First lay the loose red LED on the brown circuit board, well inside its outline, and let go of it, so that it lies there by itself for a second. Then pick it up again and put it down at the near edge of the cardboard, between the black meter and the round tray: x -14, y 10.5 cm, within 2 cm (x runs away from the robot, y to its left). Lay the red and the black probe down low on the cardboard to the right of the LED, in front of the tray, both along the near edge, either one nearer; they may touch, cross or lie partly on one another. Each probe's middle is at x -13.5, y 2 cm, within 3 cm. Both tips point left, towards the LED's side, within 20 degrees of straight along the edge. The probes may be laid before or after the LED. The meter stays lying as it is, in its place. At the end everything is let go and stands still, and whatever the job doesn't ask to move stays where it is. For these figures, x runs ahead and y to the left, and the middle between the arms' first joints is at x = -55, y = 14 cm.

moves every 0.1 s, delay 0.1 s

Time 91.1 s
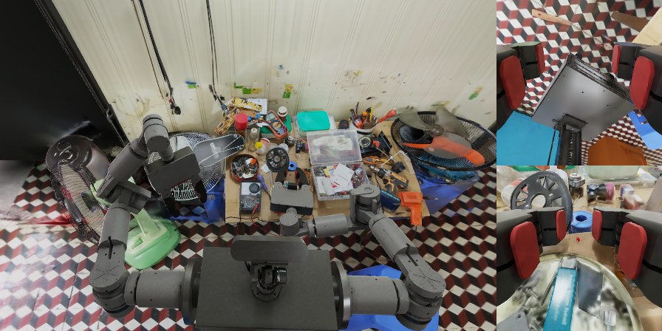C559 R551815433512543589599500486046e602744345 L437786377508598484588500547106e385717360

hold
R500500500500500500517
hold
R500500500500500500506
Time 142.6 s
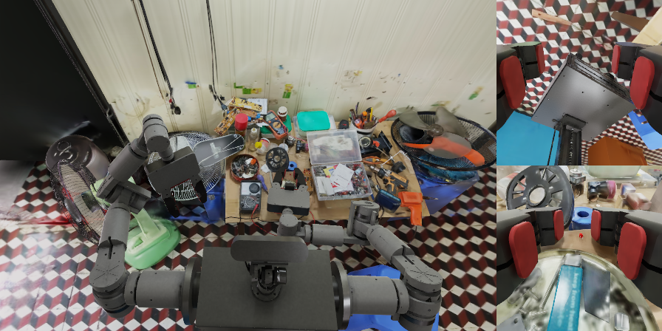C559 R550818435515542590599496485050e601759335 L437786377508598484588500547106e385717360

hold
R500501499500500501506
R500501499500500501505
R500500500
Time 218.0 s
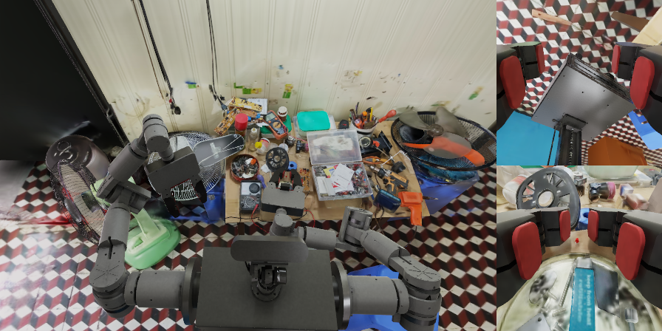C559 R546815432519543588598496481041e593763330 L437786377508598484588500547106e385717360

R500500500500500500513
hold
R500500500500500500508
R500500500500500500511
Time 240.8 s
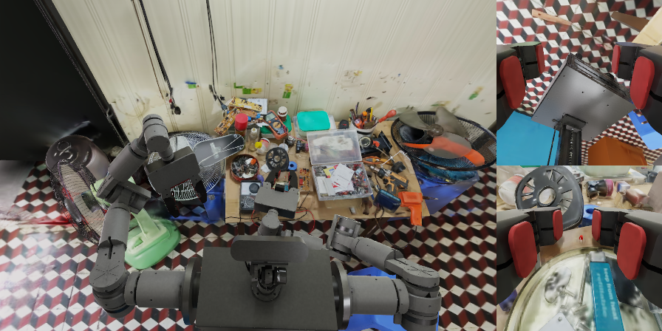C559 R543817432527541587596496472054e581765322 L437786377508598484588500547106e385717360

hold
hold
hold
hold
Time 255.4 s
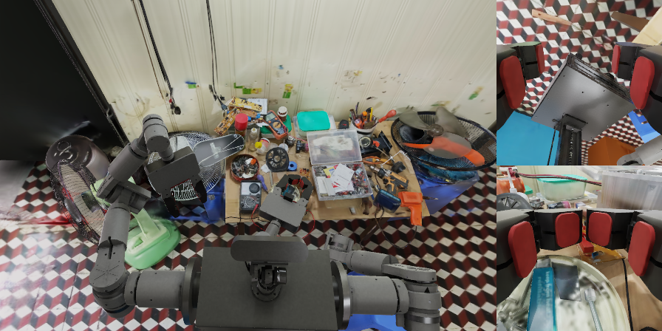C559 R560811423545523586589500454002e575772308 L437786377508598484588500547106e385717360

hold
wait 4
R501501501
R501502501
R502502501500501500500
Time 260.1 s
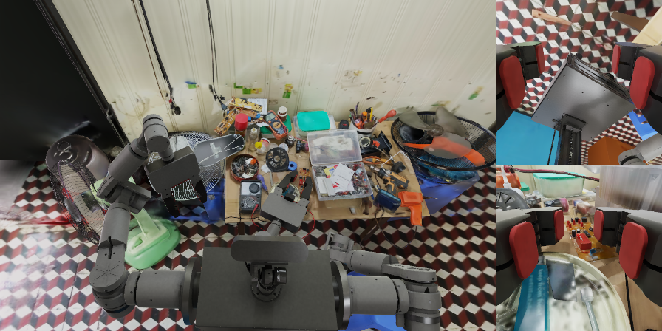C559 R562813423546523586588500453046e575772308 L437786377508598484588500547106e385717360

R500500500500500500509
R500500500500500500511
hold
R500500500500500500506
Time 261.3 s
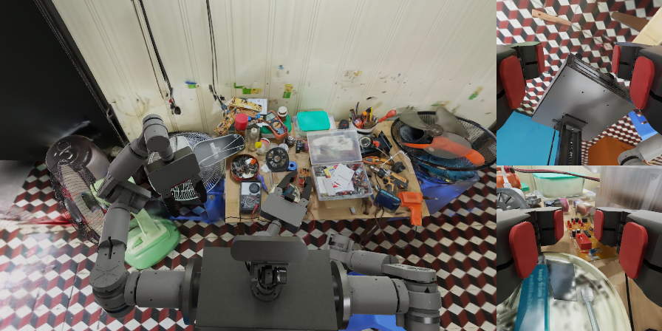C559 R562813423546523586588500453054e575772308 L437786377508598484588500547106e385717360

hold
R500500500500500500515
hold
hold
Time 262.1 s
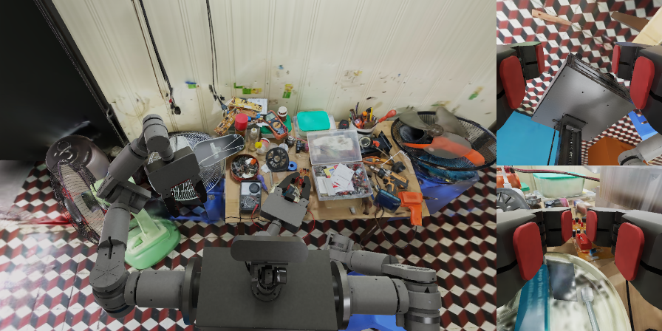C559 R562813423546523586588500453042e575771308 L437786377508598484588500547106e385717360

hold
hold
R500500500500500500515
hold
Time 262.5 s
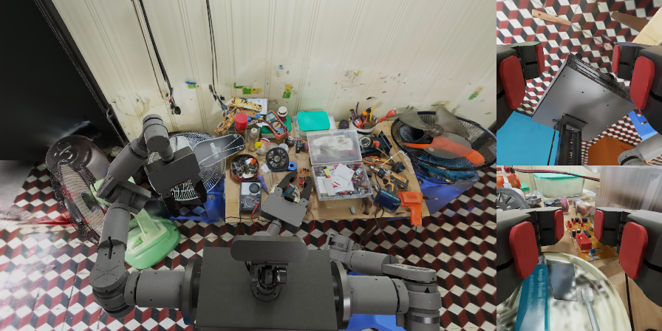C559 R562813423546523586588500453054e575771308 L437786377508598484588500547106e385717360

hold
R500500500500500500514
hold
hold
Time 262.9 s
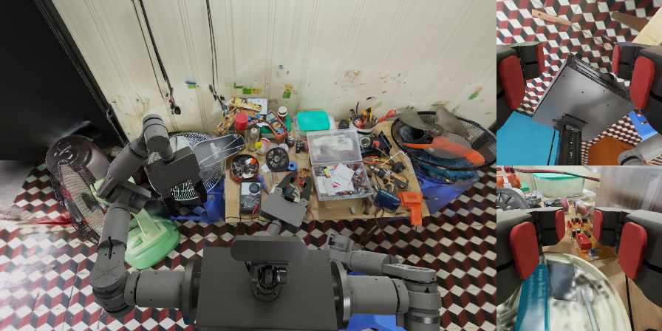C559 R562813423546523586588500453038e575771308 L437786377508598484588500547106e385717360

R500500500500500500515
hold
hold
R501500500500500500511
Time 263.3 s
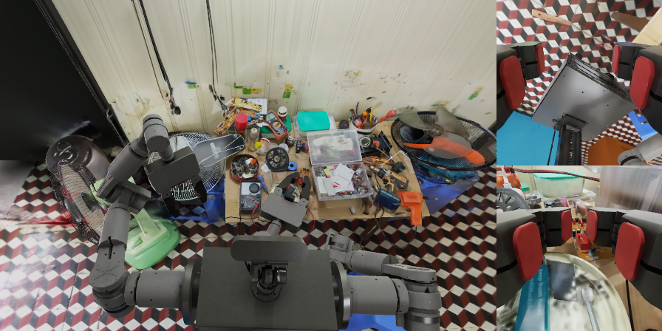C559 R562813423546523586588500453031e575771308 L437786377508598484588500547106e385717360

R500500500500500500505
hold
R500500500500500500511
R501500500500500500507
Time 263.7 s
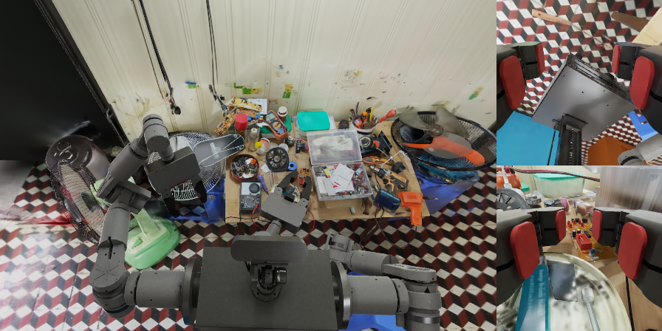C559 R562813423546523586588500453050e575772308 L437786377508598484588500547106e385717360

hold
R500500500500500500512
R500500500500500500509
hold
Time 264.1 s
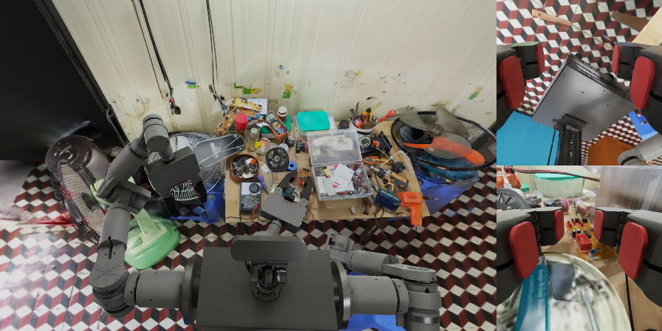C559 R562813423546523586588500453045e575772308 L437786377508598484588500547106e385717360

R500500500500500500511
R500500500500500500509
hold
R500500500500500500508
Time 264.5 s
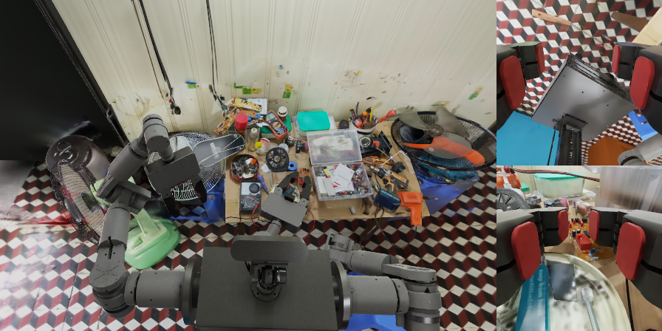C559 R562813423546523586588500453040e575772308 L437786377508598484588500547106e385717360

R500500500500500500511
hold
R500500500500500500506
R500500500500500500515
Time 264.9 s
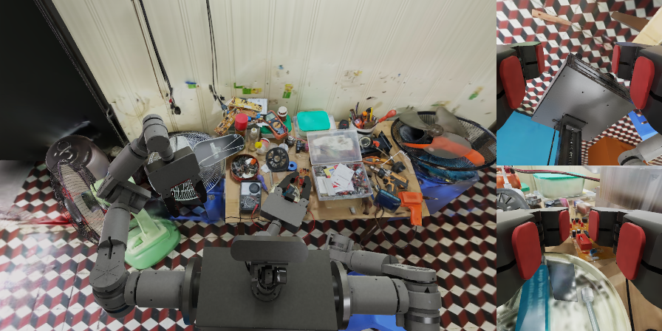C559 R562813423546523586588500453045e575772308 L437786377508598484588500547106e385717360

hold
R500500500500500500505
R500500500500500500515
hold
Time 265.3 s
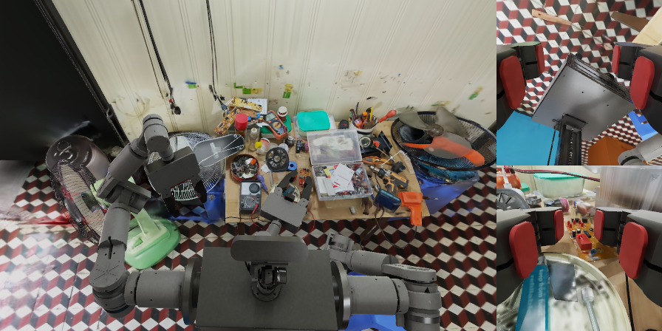C559 R562813423546523586588500453052e575772308 L437786377508598484588500547106e385717360

hold
R500500500500500500511
R500500500500500500505
hold
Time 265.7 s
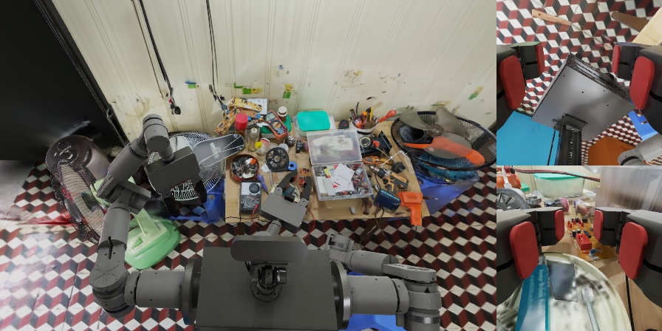C559 R562813423546523586588500453052e575772308 L437786377508598484588500547106e385717360

R500500500500500500512
R500500500500500500509
hold
R500500500500500500513
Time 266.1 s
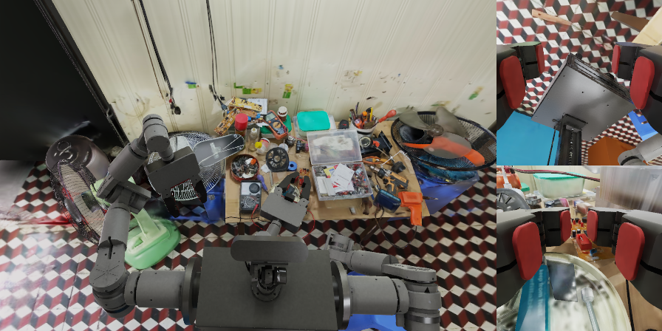C559 R562813423546523586588500453041e575772308 L437786377508598484588500547106e385717360

R500500500500500500505
hold
R500500500500500500512
R500500500500500500509
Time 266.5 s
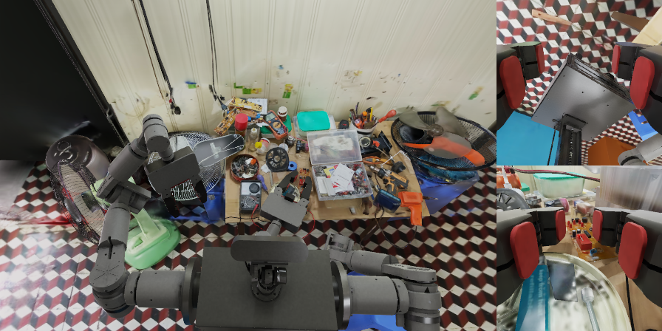C559 R562813423546523586588500453051e575772308 L437786377508598484588500547106e385717360

hold
R500500500500500500513
R500500500500500500505
hold
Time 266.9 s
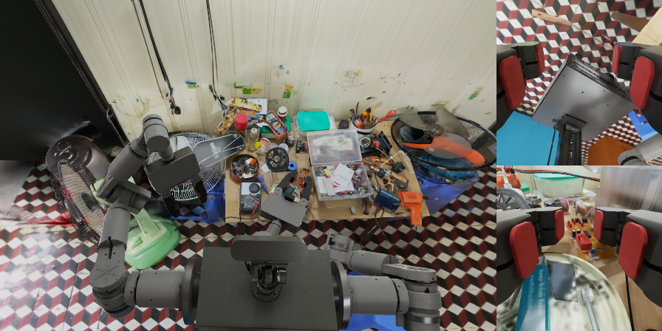C559 R562813423546523586588500453041e575772308 L437786377508598484588500547106e385717360

R500500500500500500516
R500500500500500500507
hold
R500500500500500500512
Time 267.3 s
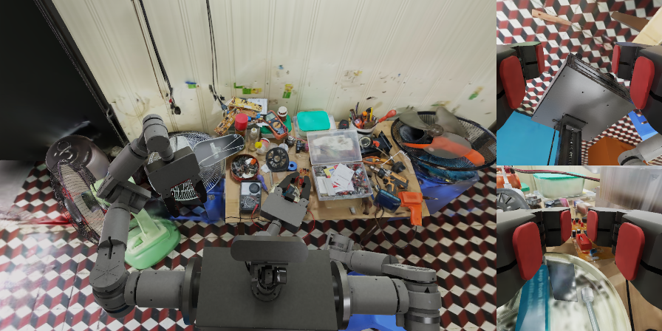C559 R562813423546523586588500453041e575772308 L437786377508598484588500547106e385717360

R500500500500500500507
hold
R500500500500500500507
R500500500500500500512
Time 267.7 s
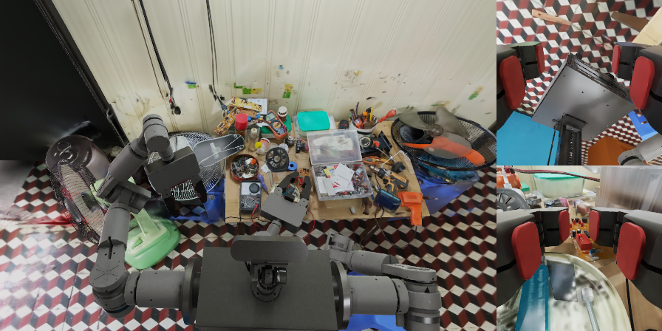C559 R562813423546523586588500453045e575772308 L437786377508598484588500547106e385717360

hold
R500500500500500500507
R500500500500500500517
hold
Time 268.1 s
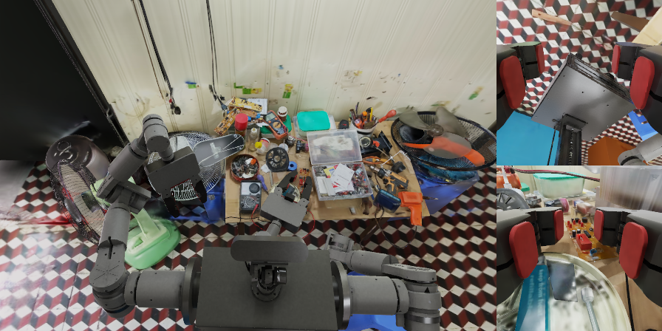C559 R562813423546523586588500453050e575772308 L437786377508598484588500547106e385717360

hold
R500500500500500500519
hold
R500500500500500500505
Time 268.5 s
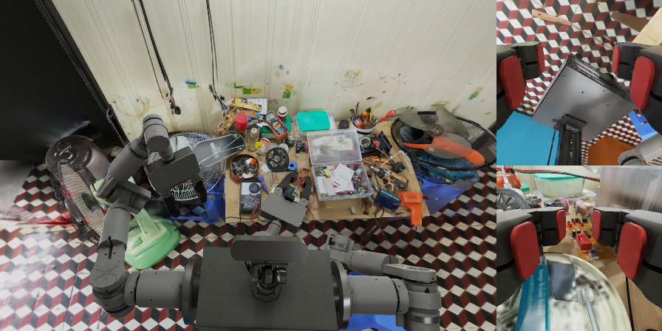C559 R562813423546523586588500453037e575772308 L437786377508598484588500547106e385717360

R500500500500500500521
hold
R500500500500500500506
R500500500500500500520
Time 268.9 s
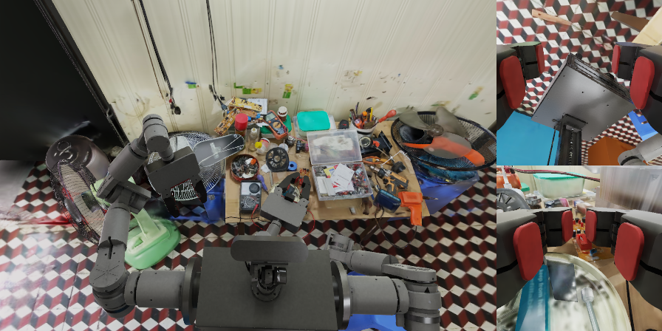C559 R562813423546523586588500453041e575772308 L437786377508598484588500547106e385717360

hold
R500500500500500500507
R500500500500500500515
hold
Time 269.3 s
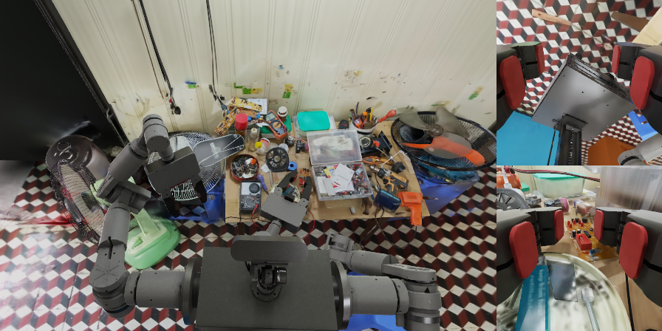C559 R562813423546523586588500453048e575772308 L437786377508598484588500547106e385717360

R500500500500500500506
R500500500500500500512
hold
R500500500500500500506
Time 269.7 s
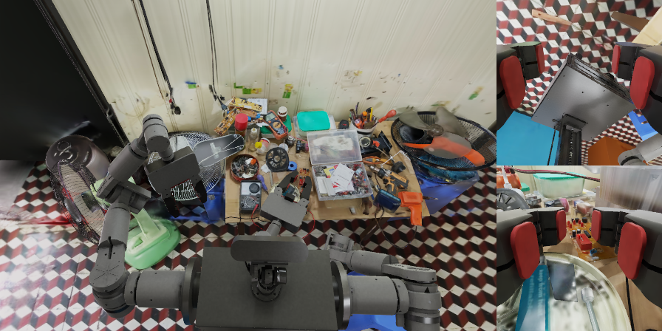C559 R562813423546523586588500453040e575772308 L437786377508598484588500547106e385717360

R500500500500500500517
hold
hold
R500500500500500500521
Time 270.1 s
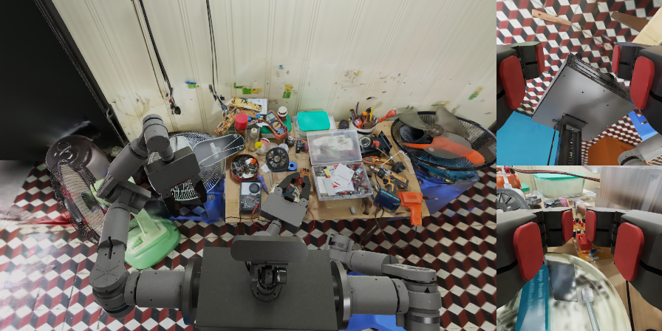C559 R562813423546523586588500453041e575772308 L437786377508598484588500547106e385717360

hold
R501499501504497498506
R501498502507494497518
R502500501504496498500
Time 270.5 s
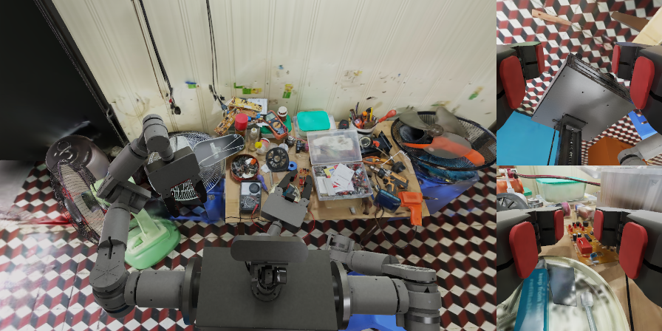C559 R562812424544519588590500455048e576773308 L437786377508598484588500547106e385717360

R501500500501499499505
R500500500500500500509
hold
R500500500500500500505
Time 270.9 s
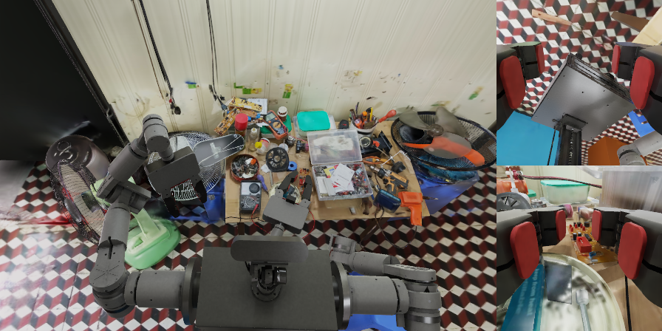C559 R562813424541517589591499458039e579774307 L437786377508598484588500547106e385717360

R500500500500500500510
hold
hold
R500500500500500500512
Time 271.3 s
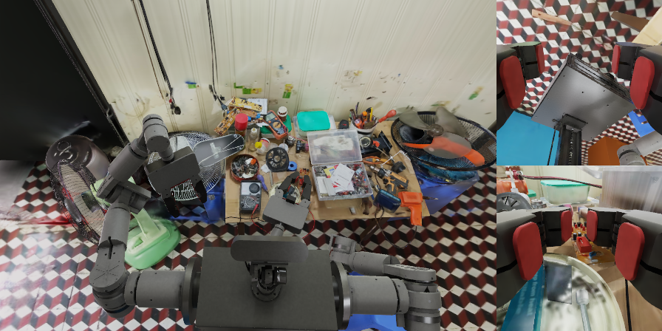C559 R562812424541517589591499458042e579774307 L437786377508598484588500547106e385717360

hold
hold
R500500500500500500515
hold
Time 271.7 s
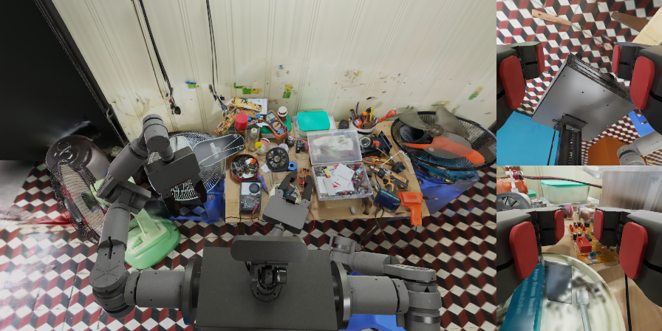C559 R562812424541517589591499458052e579774307 L437786377508598484588500547106e385717360

hold
R500500500501500500515
hold
hold
